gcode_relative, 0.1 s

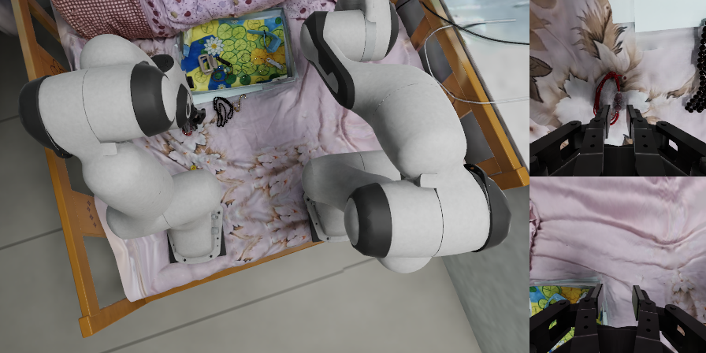R 340 -249 274, 0 0 -100, -100 4 0, 34. L 279 199 37, -19 -1 -98, 0 -100 1, 20. Camera -102 9 1214, 15 -2 -99, -14 -99 0

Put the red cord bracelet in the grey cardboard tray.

T1 G91 G1 X0.0 Y0.0 Z0.0 A0.0 B0.0 C0.0 S33.6
T2 G91 G1 X0.0 Y0.0 Z0.0 A0.0 B0.0 C0.0 S20.0
